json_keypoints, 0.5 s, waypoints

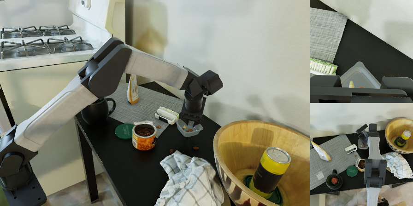R 548 -147 43, 57 26 -78, 43 -90 1, 21. Camera 1 -464 503, 62 59 -52, 71 -70 6
{"arm": {"points": [480.5, -178.8, 136.8, 539.5, -129.1, 42.7, 557.2, -165.7, 43.2]}}

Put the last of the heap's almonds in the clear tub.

{"arm": {"points": [466.3, -179.9, 193.0, 533.7, -135.7, 100.7, 549.8, -182.8, 103.4]}}
